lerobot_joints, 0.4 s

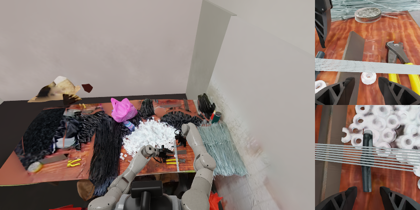R joints -27 -59 29 -43 -14 -2 80, 529 -267 43, -2 21 -98, 99 12 0, 30. L joints 58 -87 -48 -63 6 12 -53, 435 -180 35, 6 -85 -53, -100 -3 -6, 30. Camera -70 -45 1189, 70 -2 -72, -4 -100 -1
{"right_j1.pos": -27.1, "right_j2.pos": -58.6, "right_j3.pos": 29.1, "right_j4.pos": -42.8, "right_j5.pos": -13.8, "right_j6.pos": -2.4, "right_j7.pos": 80.4, "right_grip.pos": 37, "left_j1.pos": 58.4, "left_j2.pos": -86.7, "left_j3.pos": -47.9, "left_j4.pos": -62.9, "left_j5.pos": 5.8, "left_j6.pos": 11.6, "left_j7.pos": -53.1, "left_grip.pos": 36}

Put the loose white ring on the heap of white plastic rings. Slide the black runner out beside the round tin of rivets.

{"right_j1.pos": -26.7, "right_j2.pos": -59.2, "right_j3.pos": 25.7, "right_j4.pos": -42.5, "right_j5.pos": -12.1, "right_j6.pos": -2.0, "right_j7.pos": 78.6, "right_grip.pos": 35, "left_j1.pos": 58.1, "left_j2.pos": -88.8, "left_j3.pos": -46.9, "left_j4.pos": -58.8, "left_j5.pos": 6.9, "left_j6.pos": 8.7, "left_j7.pos": -51.2, "left_grip.pos": 35}
